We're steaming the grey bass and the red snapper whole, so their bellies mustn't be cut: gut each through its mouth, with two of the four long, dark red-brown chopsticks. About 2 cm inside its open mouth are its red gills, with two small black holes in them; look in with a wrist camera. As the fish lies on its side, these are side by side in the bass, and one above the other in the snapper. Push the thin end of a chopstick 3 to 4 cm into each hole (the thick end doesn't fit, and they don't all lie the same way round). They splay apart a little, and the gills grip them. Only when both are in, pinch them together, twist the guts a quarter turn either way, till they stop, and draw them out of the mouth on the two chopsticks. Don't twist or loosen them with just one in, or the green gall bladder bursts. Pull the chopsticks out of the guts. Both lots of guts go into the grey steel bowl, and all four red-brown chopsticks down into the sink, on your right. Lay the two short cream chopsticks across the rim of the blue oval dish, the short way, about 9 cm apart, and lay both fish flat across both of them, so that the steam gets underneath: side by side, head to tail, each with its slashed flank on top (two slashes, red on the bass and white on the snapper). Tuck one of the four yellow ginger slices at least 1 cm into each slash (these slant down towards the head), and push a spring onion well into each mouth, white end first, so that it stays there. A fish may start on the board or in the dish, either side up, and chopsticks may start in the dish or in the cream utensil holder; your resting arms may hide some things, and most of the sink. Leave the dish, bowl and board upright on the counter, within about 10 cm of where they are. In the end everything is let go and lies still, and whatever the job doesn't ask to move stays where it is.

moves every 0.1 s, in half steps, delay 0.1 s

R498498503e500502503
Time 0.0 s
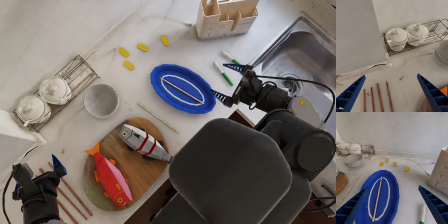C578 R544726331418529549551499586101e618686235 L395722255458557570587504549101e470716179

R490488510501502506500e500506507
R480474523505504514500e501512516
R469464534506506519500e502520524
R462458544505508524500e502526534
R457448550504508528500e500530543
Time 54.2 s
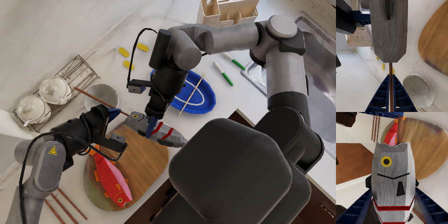C578 R489709281470571436528571565077e572668337 L462710297553568551470571436006e424657195

hold
hold
hold
L500500500500500500517
L500500500500500500517
L500500500500500500511
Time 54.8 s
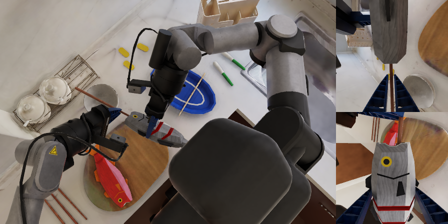C578 R489709281470571436528571565077e572668337 L462710297553568551470571436021e424656195

hold
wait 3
L494486491
L488474479
L486466475
L488468473
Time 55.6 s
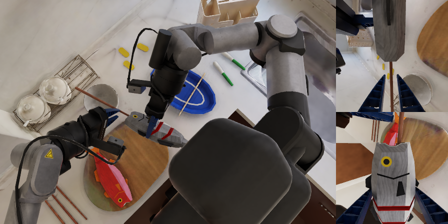C578 R489709281470571436528571565077e572668337 L460706293553568551470571436021e424655192

L491480486
L497492498
hold
hold
L488514493496500505500e500498500
L457558468488504516500e501494496
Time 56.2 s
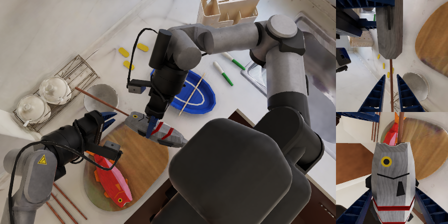C578 R489709281470571436528571565077e572668337 L459705291552569550469570436021e424652189

L416610429477508530500e500488490
L380642387466512539500e501484486
L358650343456516542500e502482484
L347638307449518542500e503480480
L354610288446518535500e503480480
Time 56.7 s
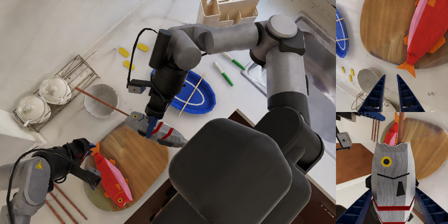C578 R489709281470571436528571565077e572668337 L428739258529594517441532426021e424649186

L375576294450516527500e503482480
L407544328458512519500e503486482
L446518392474508511500e503492490
L477504458492502504500e501496496
L492498494
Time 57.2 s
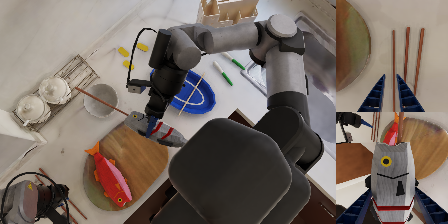C578 R489709281470571436528571565077e572668337 L409751222515598486431500427022e425646182

L496498502
L496498502
L496498502
L496498502
hold
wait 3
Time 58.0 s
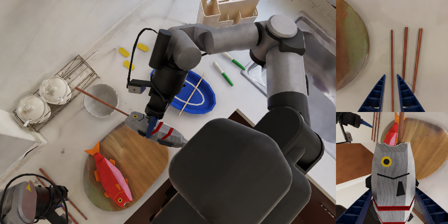C578 R489709281470571436528571565077e572668337 L408750222515598487432501427022e425647182

hold
L498522499e498514509
L500564497500502500500e496538519
L503576490e496544519
L506544489e499526512
L501512496
hold
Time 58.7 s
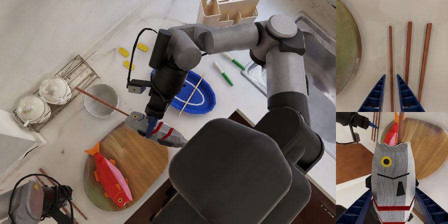C578 R489709281470571436528571565077e572668337 L408761222515598486431501428022e424652185

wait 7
L500504500
L500510500
L501512498
L501512498
L501508498
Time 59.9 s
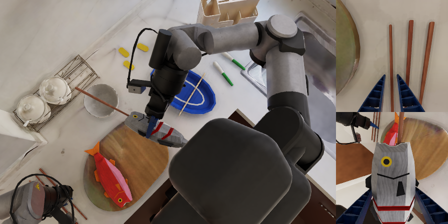C578 R489709281470571436528571565077e572668337 L408763222515598487431501428022e424653185

L500506500
L498506499
L501506498
L501506498
L501506498
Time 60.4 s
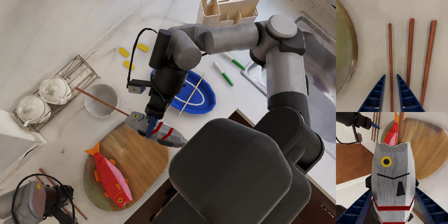C578 R489709281470571436528571565077e572668337 L408765222515598486431501428022e424654186

L500506500
L500500500
hold
L500498500
L500496500
hold
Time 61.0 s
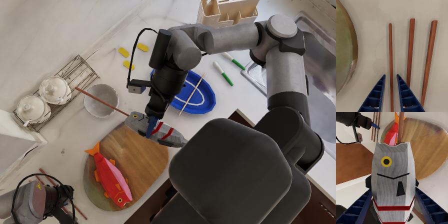C578 R489709281470571436528571565077e572668337 L408765222515598486431501428022e424654186

hold
L502496501
L502496501500500500494
L500498500500500500494
L499498502500500500489
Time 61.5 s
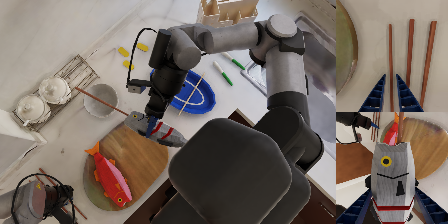C578 R489709281470571436528571565077e572668337 L408764222515598486431501428016e424654186

L499498502500500500491
L499498502500500500493
L499498502500500500495
L499498502500500500495
L500500500500500500495
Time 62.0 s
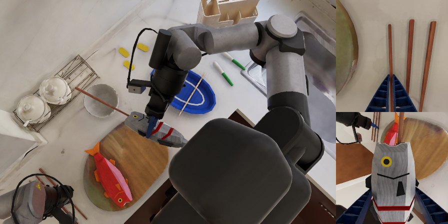C578 R489709281470571436528571565077e572668337 L408764222515598486431501428006e424653185

L502500501500500500504
L502454501
L500410500
L495434506
L498480506
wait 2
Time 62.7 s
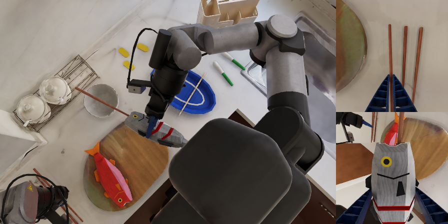C578 R489709281470571436528571565077e572668337 L408753222515598486431500428006e424647183

hold
L508494526507496498500e499498502
L528474596525490494500e499496512
L551440681544482488500e497494520
L578398739557476480500e497492530
L599358754564474471500e498488533
L608328736562476464500e499484534
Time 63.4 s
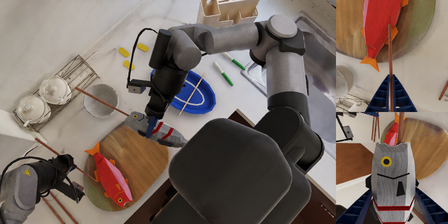C578 R489709281470571436528571565077e572668337 L421737260527594522446534423006e424646187

L605322694552482464500e499486532
L589342642541488468500e501488526
L557396580526494479500e501492516
L523460530510498493500e501498506
L507492508
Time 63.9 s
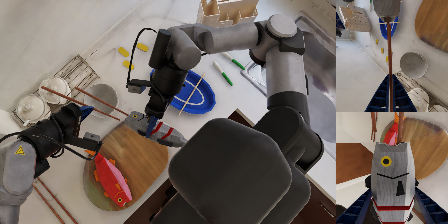C578 R489709281470571436528571565077e572668337 L442702297543570557470571436006e424643193

hold
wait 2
L508512506
L514522511
L511518506
L512512497
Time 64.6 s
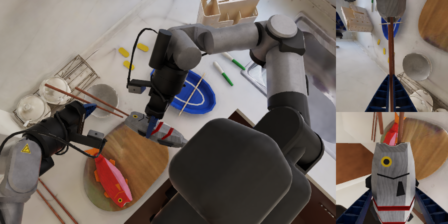C578 R489709281470571436528571565077e572668337 L444704300543569558470571437006e424644194

L518508493
L519508492
L509506494
L506504495
L508502493
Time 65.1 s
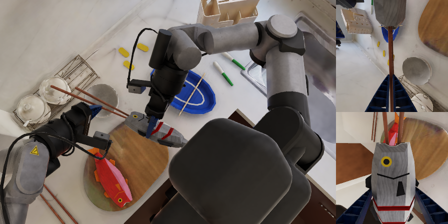C578 R489709281470571436528571565077e572668337 L448705299543569558470571437006e424644193

L510502493
L509502494
L509502494
L506502495
L502500497
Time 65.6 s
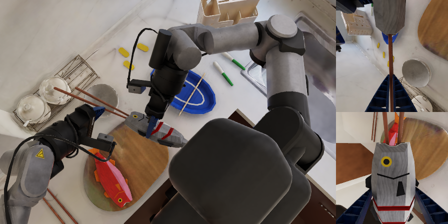C578 R489709281470571436528571565077e572668337 L450706297543569558470571437006e424643192

hold
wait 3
L504502498
L507502498
L508500496
L505500496
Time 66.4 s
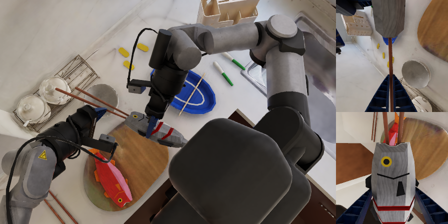C578 R489709281470571436528571565077e572668337 L451706297543569558470571437006e424643191

L508500496
L509500494
L507500498
L507502498
L510500497
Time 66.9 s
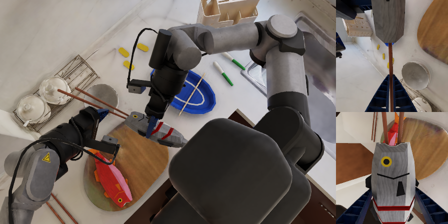C578 R489709281470571436528571565077e572668337 L453706296543569558470571437006e424642190

L509500494
L505500496
L507502498
L508500496
L511500496
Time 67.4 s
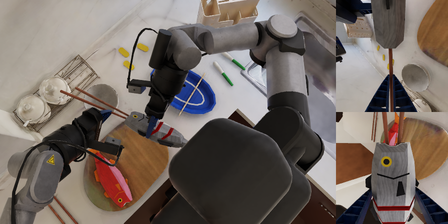C578 R489709281470571436528571565077e572668337 L455706295543569558470571437006e424642190

L504500498
L507500498
L508500496
L511500496
L507500498
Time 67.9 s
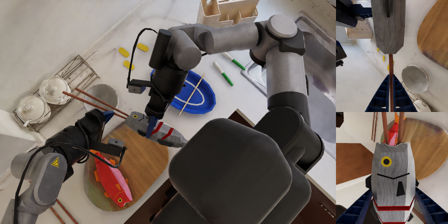C578 R489709281470571436528571565077e572668337 L457706294543569558470571437006e424641189

L507502498
L510502497
L512500494
L508500496
hold
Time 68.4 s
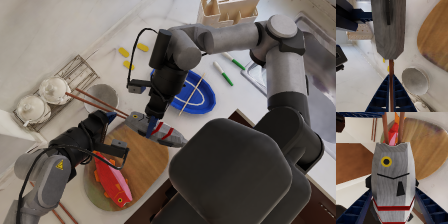C578 R489709281470571436528571565077e572668337 L459706293543569558470571437006e424641189

hold
hold
hold
L500500500498500499540
L500500500498500499540
L499500502500500500529
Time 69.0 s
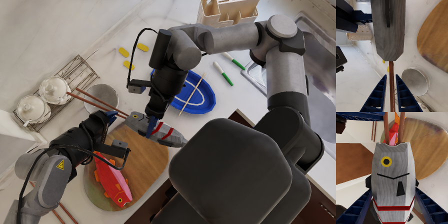C578 R489709281470571436528571565077e572669337 L460706293544570557470571436027e424641189

L499500502500500500509
hold
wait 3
R500500500489500504490 L499504504511498496500
R498498499480500510490 L500508507522500491500
R500500500478502509490 L502512501518500489500
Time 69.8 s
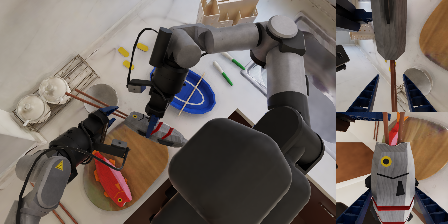C578 R489709281468565431525576560077e574671336 L460707294546564562471577443046e424644187

R500500500480502507490 L500510503516498489500
R500500500480502507490 L500508507517498490500
R498500499481502508490 L500508507517498490500
R498500499485500506490 L499506504513498492500
R498500499486500505490 L499506504510498493500
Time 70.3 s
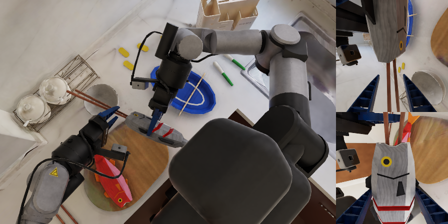C578 R489709281463551422519586547077e578677333 L460708296550550571478586455046e424654182

R501498498486500505490 L501504506513498492500
R501500498486500505490 L501504506513498492500
R501500498486500505490 L499506504510498493500
R501498498486500505490 L498504506512498494500
R501498498490500503490 L499504504506500495500
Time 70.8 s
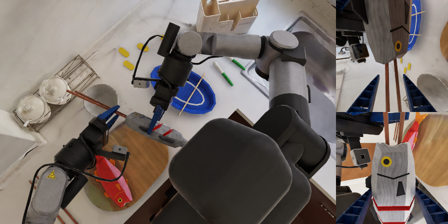C578 R489709281461540417515592537077e579681331 L461709297552539576482592465046e426662180

R498498499490500503490 L500502503506500495500
R500498497488500506490 L501500506512498494500
R501498498486500505490 L501504506513498492500
R501498498486500505490 L499504504510500493500
R498498499486500505490 L498502506510498493500
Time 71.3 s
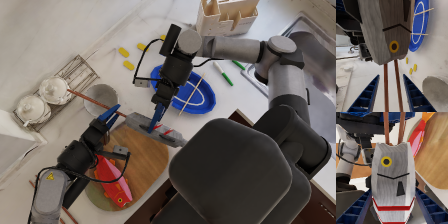C578 R489708281459530414511595528077e579686329 L461709298554529579487596474046e428672178

R501500498490500503490 L499502504508498496500
R501498498484500508490 L499500502516500492500
R501496498472500514490 L497496500528500486500
R500498497465500514490 L496500499529498482500
R500498497465500514490 L496500499529496482500
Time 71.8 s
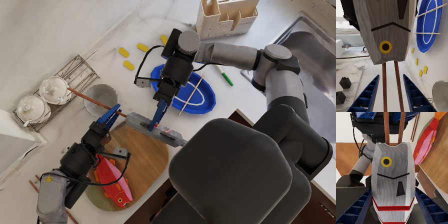C578 R489708280458509410502600510077e578692325 L462709299556509582495600493046e434684177

R498498499480500507490 L496500502518496489500
R500500500494500501490 L496504499504498495500
L496500499
R501496498
R501496498
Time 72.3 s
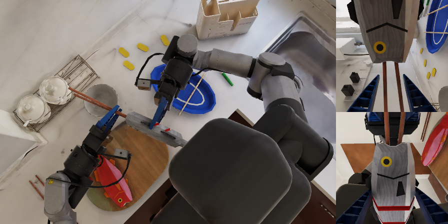C578 R489708280458500409498600501077e576696322 L461709299555500583500600500046e439692178

R501496498
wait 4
L499500502
L499500502501500498500
L499500502501500498494
L502500501501500498494
L502500501500500500488
L500500500500500500488
L500500500500500500488
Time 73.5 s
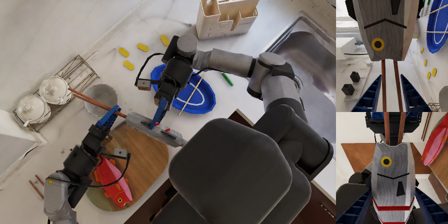C578 R489708280458500409498600501077e576696322 L461709300555499583501600501031e439693178

L501500498500500500488
L501500498500500500488
L500502500500500500488
L502502501500500500489
L503502500500500500490
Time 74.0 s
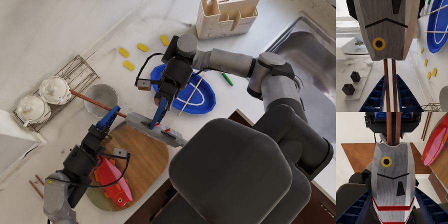C578 R489708280458500409498600501077e576696322 L461708300556499583501600501019e439692178

L501504498500500500490
L501504498500500500494
L501504498500500500494
L501504498500500500494
L501504498500500500504
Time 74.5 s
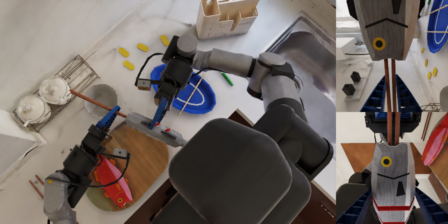C578 R489708280458500409498600501077e577695322 L461708300556499583501600501017e438691178

hold
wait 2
R500500500512500494490 L500504500485500506500
R499502502527500488490 L500506500472500514500
R500500503535500486490 L502500501468502519500
R502500501535500486490 L503502500468502519500
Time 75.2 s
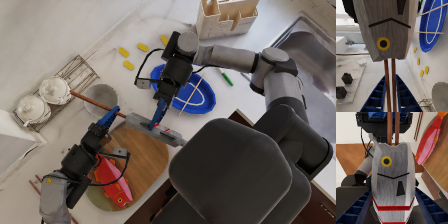C578 R488708280458517411507598516077e578690326 L461710299555516582494599484017e433682178

R502500501534500488490 L503500500470502517500
R500500500532498487490 L501500498470502517500
R500500500534498485490 L501500498468502519500
R500500500535500486490 L501498498468502519500
R500500503535500486490 L501498498470502517500
